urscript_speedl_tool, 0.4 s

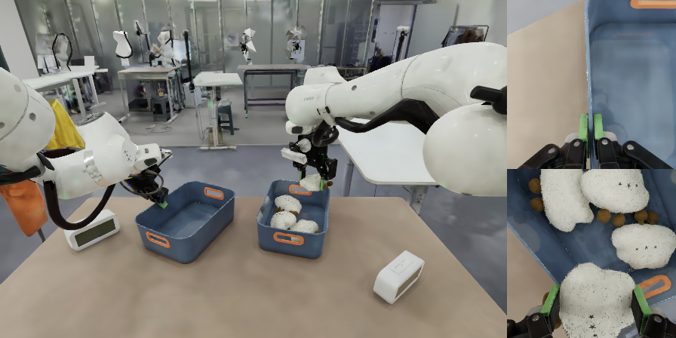R 181 427 773, 1 100 -1, -69 2 72, 68. L -295 489 755, 25 90 35, 89 -7 -44, 4. Camera 568, 0 44 90, 100 1 0

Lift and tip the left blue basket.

speedl(in_tool([0.032, 0.028, 0.164, 0.00, 0.00, 0.00]), a=5) # right
rq_move(169) # right
speedl(in_tool([0.000, 0.001, 0.000, 0.00, 0.00, 0.01]), a=5) # left
rq_move(254) # left
